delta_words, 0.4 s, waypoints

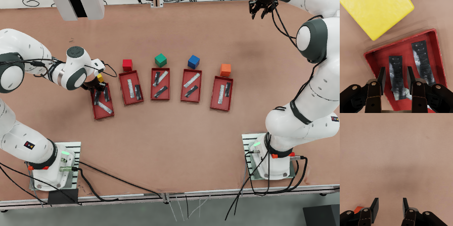R 441 965 954, 0 100 0, 100 0 4, 44. L -399 1184 641, -2 100 0, 100 2 -10, 36. Camera 1214, 0 92 40, 100 0 0

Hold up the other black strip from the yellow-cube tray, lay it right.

R right 0 tipaway 0 open 1 L left 1 down 15 near 1 tipaway 0 open 1
